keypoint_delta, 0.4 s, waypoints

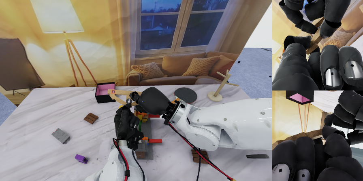R -9 352 294, -68 69 23, 27 54 -80, 13, tips -50 -118 188, -40 -138 195, -50 -116 104, -25 -109 113, -14 -106 107. L -39 363 295, 9 -56 82, -1 83 56, 13, tips -16 126 205, -5 134 201, -23 116 122, -2 109 119, 11 106 112. Camera 619, -1 69 72, 100 2 0

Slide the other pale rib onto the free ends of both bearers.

R501501500502505490495492510t499501500i499499501l500500500 L499499499502492494502513508t501501499i501498498l500500500
